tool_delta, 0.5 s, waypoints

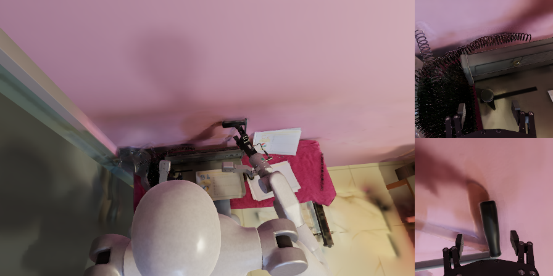R 107 959 439, -45 21 87, -1 -97 23, 71. L -195 1141 307, 5 70 72, 100 0 -7, 71. Camera 1237, -2 92 40, 100 2 0

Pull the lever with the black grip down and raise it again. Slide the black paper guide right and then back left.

R497505520492494494477 L501500514500500500472
